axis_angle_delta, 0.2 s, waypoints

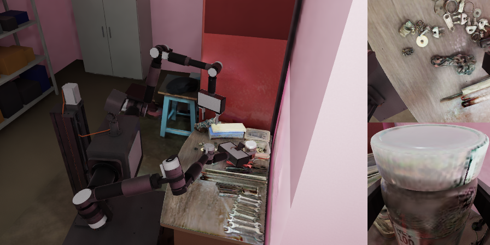R 751 126 106, 76 62 -20, 64 -77 2, 59. L 530 242 203, 0 1 -100, 85 -52 0, 77. Base. Camera 531 -1170 1146, -9 82 -56, 99 10 0

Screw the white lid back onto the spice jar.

right position: 4.0 0.9 -0.1; rotation: -0.01 0.07 -1.00 5.5; gripper: 1.7
left position: 0.0 0.0 0.0; rotation: -0.82 -0.13 0.56 0.1; gripper: 7.6
base: 0.0 0.0 0.0
